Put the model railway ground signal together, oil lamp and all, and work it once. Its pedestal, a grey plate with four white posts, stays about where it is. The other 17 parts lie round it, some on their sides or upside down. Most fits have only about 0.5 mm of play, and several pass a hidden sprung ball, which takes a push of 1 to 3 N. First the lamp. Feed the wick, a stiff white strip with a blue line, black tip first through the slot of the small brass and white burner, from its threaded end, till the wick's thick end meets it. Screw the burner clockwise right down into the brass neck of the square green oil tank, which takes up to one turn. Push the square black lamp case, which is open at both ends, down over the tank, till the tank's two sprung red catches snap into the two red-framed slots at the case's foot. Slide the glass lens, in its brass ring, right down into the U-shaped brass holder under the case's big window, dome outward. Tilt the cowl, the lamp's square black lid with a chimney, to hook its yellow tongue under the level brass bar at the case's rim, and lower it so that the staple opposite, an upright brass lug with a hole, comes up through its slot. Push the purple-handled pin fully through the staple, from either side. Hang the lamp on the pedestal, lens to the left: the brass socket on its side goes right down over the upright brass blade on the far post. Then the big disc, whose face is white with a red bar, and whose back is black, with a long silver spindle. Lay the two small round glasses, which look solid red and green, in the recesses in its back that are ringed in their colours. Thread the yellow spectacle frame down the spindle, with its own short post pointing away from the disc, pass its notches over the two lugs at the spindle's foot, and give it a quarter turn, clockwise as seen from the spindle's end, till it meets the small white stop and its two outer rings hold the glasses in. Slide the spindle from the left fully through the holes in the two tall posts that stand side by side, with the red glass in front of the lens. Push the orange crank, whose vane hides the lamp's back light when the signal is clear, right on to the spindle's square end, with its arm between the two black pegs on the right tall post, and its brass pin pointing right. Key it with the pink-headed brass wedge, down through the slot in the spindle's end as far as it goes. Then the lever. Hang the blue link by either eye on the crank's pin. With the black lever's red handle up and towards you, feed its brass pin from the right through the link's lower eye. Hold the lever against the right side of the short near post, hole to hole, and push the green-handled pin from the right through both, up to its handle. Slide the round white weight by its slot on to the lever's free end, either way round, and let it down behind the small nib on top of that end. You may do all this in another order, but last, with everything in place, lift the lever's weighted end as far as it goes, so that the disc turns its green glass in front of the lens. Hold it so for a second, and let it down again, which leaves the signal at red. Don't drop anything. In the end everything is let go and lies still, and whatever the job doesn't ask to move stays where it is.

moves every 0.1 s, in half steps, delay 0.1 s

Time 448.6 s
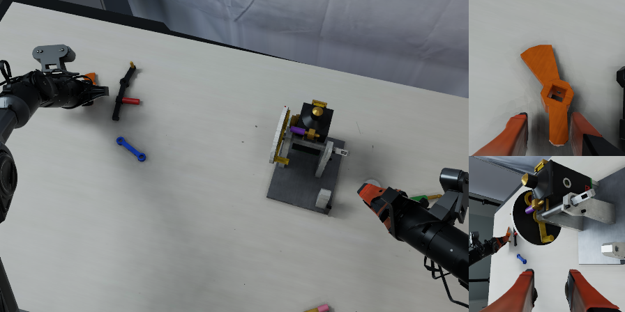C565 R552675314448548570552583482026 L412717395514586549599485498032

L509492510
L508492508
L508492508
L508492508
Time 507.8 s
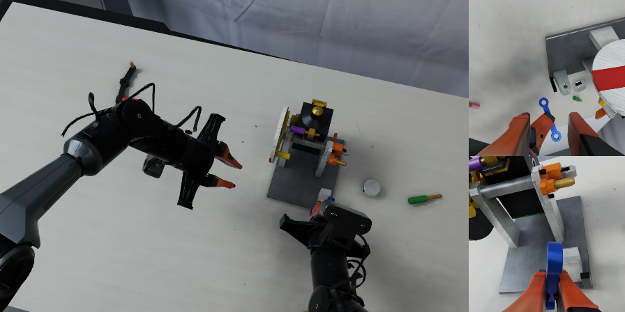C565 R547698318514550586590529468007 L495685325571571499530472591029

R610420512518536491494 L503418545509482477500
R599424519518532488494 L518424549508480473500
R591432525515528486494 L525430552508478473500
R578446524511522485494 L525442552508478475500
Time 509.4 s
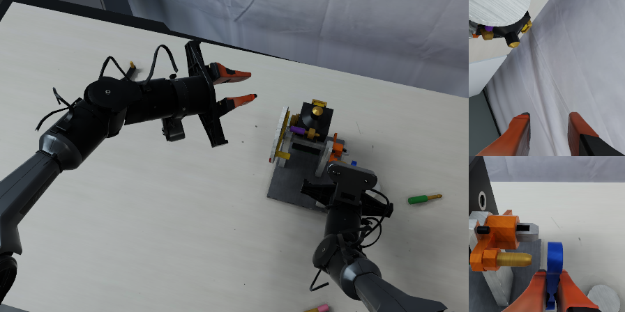C565 R557706336527547584595500470007 L505654346585531542469466589029

L464472472494492493500
L458492453494500499500
L454502437493506504500
L458514428492510508500
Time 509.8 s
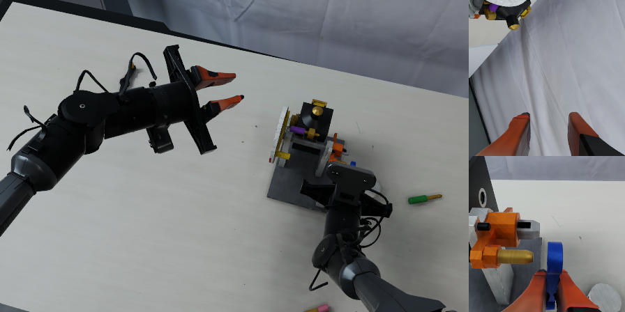C565 R557706336527547584595499470007 L499650339585530544464470588029

L465526422490514509500
L469536421488514511500
L487554439484514512500
L506570455482512511500
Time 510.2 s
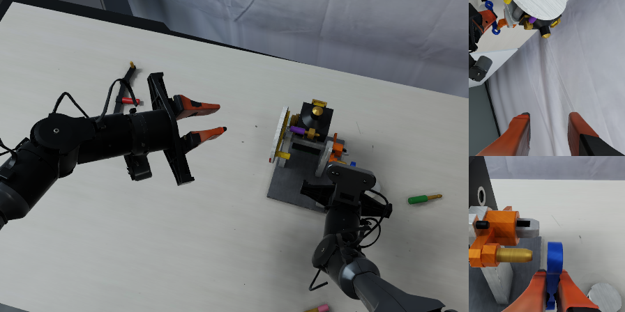C565 R557706336527547584595499469007 L494654327586536536472474592029

L517578467482512511500
L530580489483510508500
L541582507483506508500
L543578516487504507500
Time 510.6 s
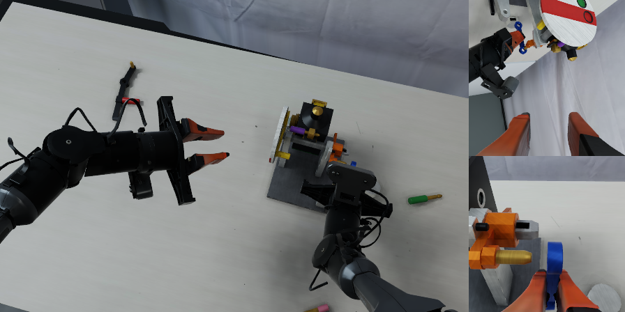C565 R557706336527547584595499469007 L498667323586544527478484596029

L531556519491500504500
L526542521495500503500
L523536517497500503500
L524536513
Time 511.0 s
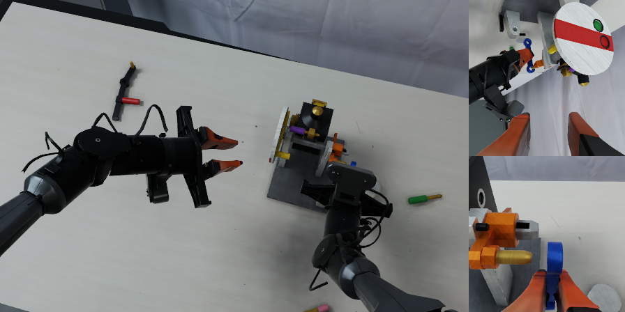C565 R557706336527547584595499469007 L502674324584547525478487597029

L520534514497500505500
L517528512
L513522511
L511522510
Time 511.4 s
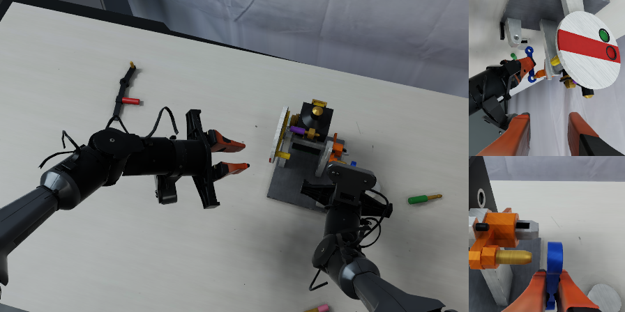C565 R557706336527547584595499469007 L504678325584549525478488597029

L513520511499500502500
L513522509
L511520510497500503500
L508514508
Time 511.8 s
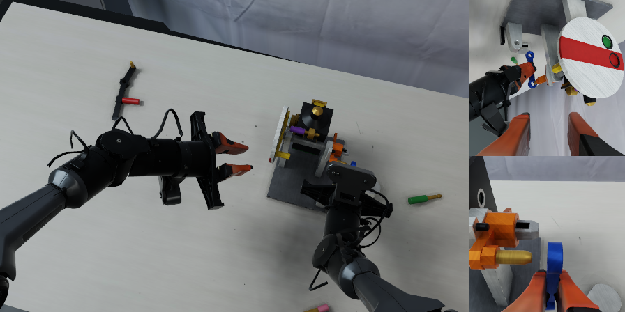C565 R557706336527547584595499469007 L505680325583550524478489597029

L506510509
L504508507
L504508507
L504506507
L504506507
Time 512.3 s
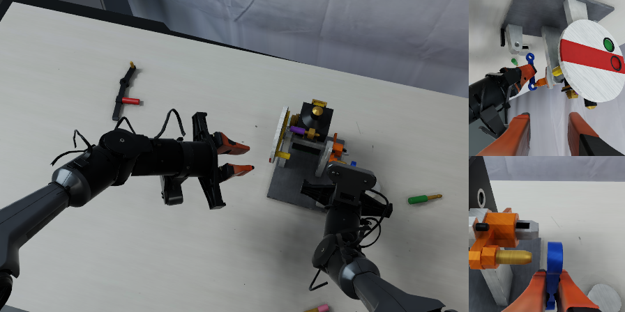C565 R557706336527547584595499469007 L505681326583550524478489597029

L501506506
L500504502
hold
hold
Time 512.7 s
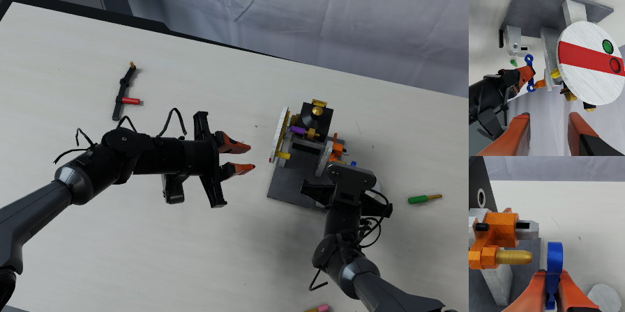C565 R557706336527547584595499470007 L506681326583550524478489597029

hold
R503498497498500499494
R507496496495500497494
R501496498
R494498499
R490496502
R488496503
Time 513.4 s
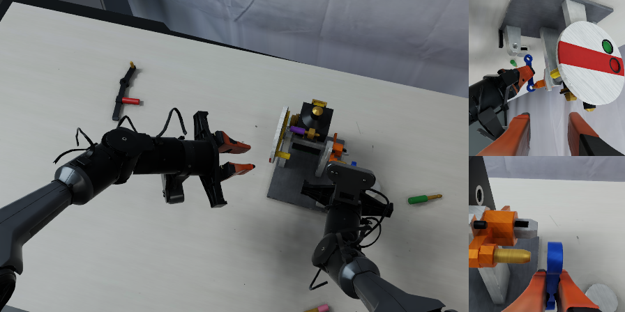C565 R557706337528547584595497469007 L506681326583550524478489597029

R490498500
R494500499
hold
hold
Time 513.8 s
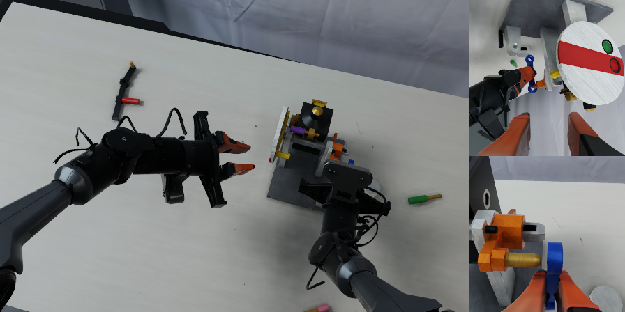C565 R556705337528547584595497469007 L506681326583550524478489597029

hold
hold
hold
hold
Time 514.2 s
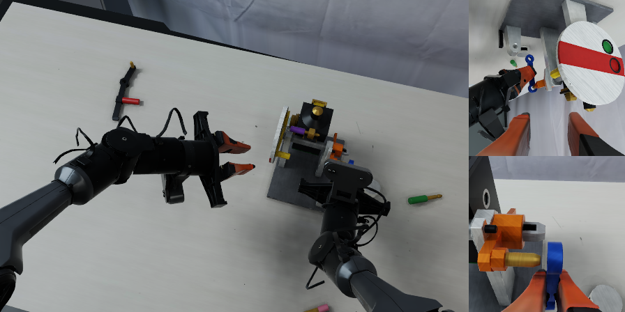C565 R556706337528548583595497469007 L506681326583550524478489597029

hold
hold
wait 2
R494498499
R488498501499500502494
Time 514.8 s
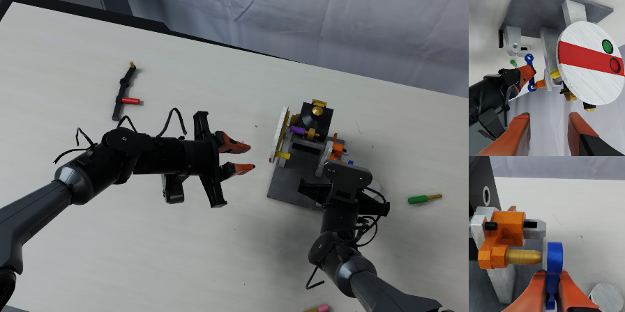C565 R555706337528548583595498469007 L506681326583550524478489597029

R486496501
R486498503
R484498504
R484498504
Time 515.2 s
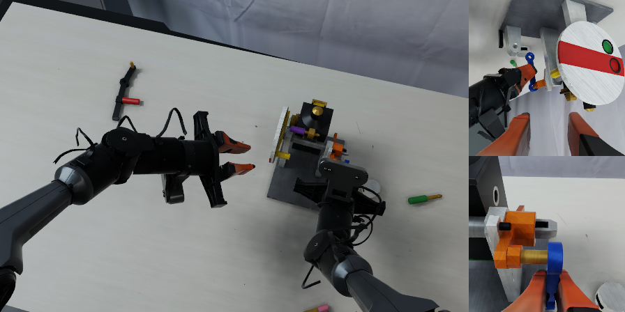C565 R553705337527549583595498469007 L506681326583550524478489597029

R486500503
R486502503
R488504503
R490506500
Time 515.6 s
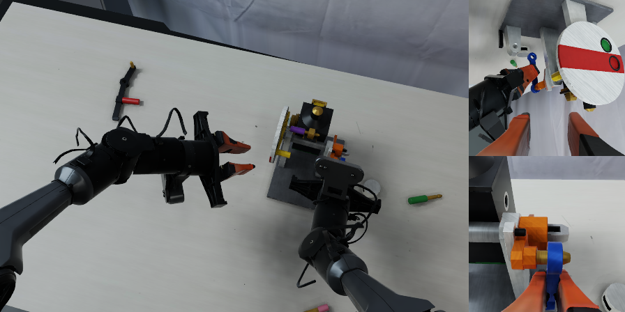C565 R551705338528549583595499469007 L506681326583550524478489597029

R492506500
R494506499
R494506499
R496506499
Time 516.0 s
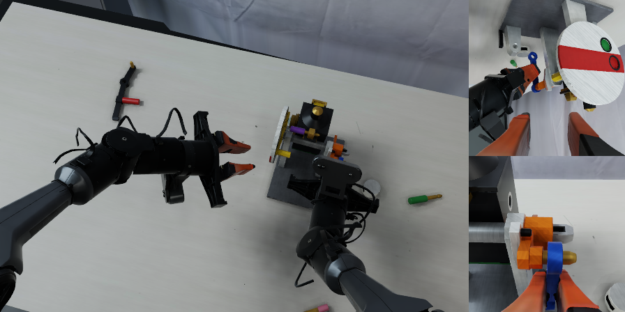C565 R551705338528549583595499469007 L506681326583550524478489597029

R496506499
R498506499
R498504500
hold
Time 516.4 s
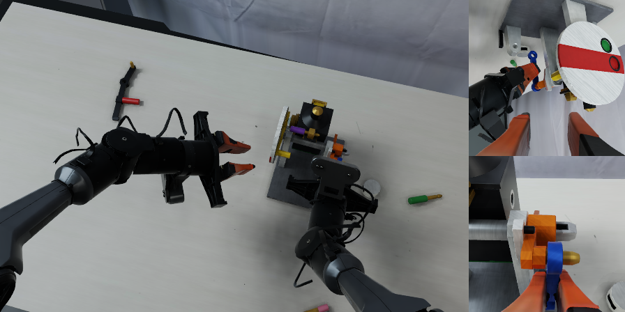C565 R550705338528549583595499469007 L506681326583550524478489597029

hold
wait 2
R502498500498500500514 L496504509507504504500
R504496499499500502506 L490508517514510509500
R504496499 L484512529524516515500
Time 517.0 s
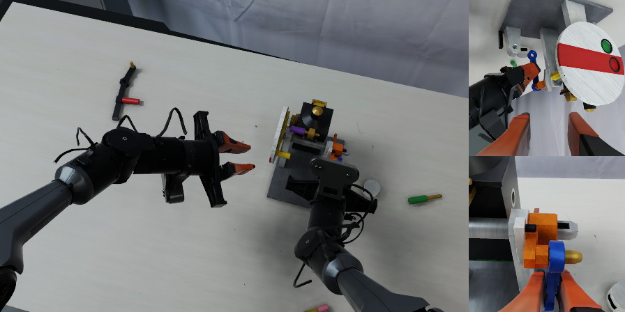C565 R550706338527549583595498470015 L505682328582552524481485597029

R504496499 L479514534531522519500
R500490490 L474516537534524523500
R497482478 L472518538534526523500
R495476464 L470518538535526525500
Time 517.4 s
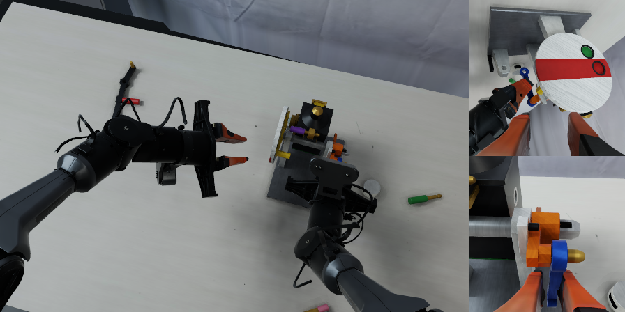C565 R550704337527549583595499470014 L501685334579556524494468594029

R493474454 L468518539533526525500
R492462450501502504500 L466518539533526525500
R492446449504502507500 L464520540531526525500
R505430470509500512500 L463520536528526524500
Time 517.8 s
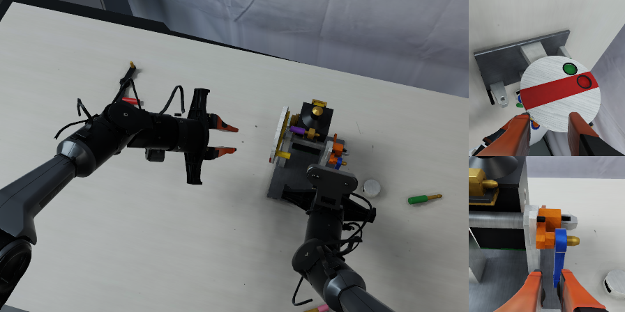C565 R546697330524549584596502471014 L494689343574563525514450585029

R514420490512498518500 L465518533526524523500
R519432502511496518500 L469514526521520520500
R530434511510496516500 L471512526519518518500
R537434518512494516500 L471512526519518518500
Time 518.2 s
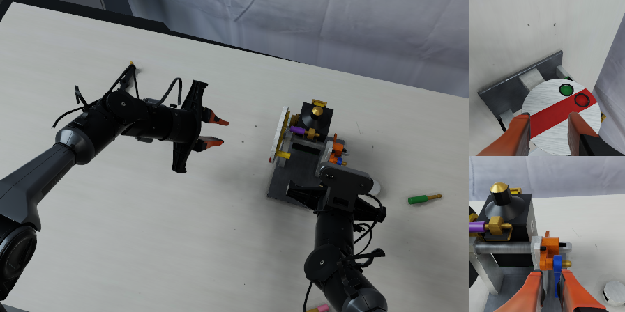C565 R547686330519546587596510474014 L490691349570567525527443578029

R543426525514494515500 L468514528519520518500
R531444519511496512500 L476510518513514513500
R534442512508498508500 L474510519513514513500
R544438510508498508500 L472510521514516515500
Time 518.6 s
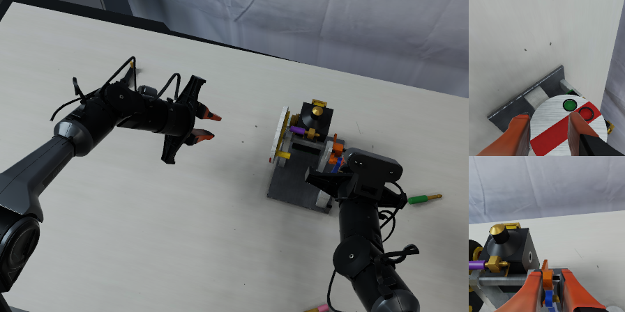C565 R553676334513541590596518478014 L485693354566571525539439569029

R556426509510498508500 L467512526517518519500
R564426503509498504500 L461514528517518520500
R567428496507500502500 L460514528517520520500
R570432491 L460514528517520520500
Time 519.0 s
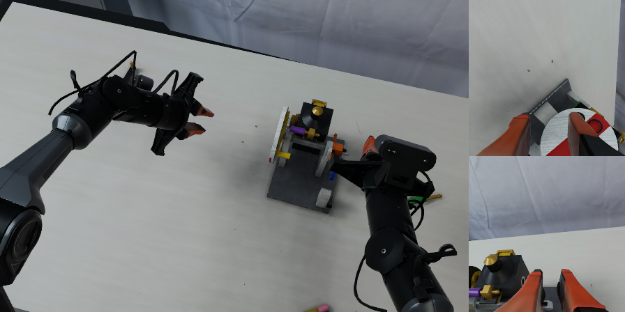C565 R563665335511538592596521480014 L479695359561575526552438559029

R548454493 L453516534521522526500
R527474493 L446518540522524530500
R511488495 L437520544522526532500
R509492496 L432520543523528534500
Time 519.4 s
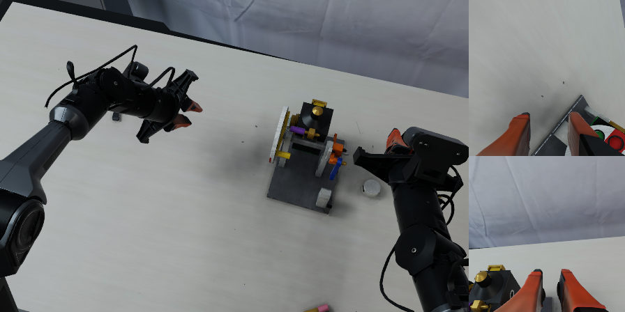C565 R566662334511538592596521480014 L473697366554580528565440546029

R510490498 L430520542521528534500
R510490498 L428520542519528537500
R508492498 L426518543519528537500
R504492499 L424520543517528537500
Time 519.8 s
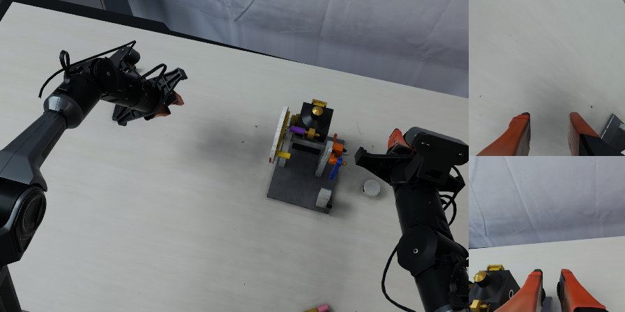C565 R567661334511538592595522479014 L462699374542585530582450528029

R502496500 L422518542517528537500
L418518543515528537500
L415518541513526538500
L415518541511526538500
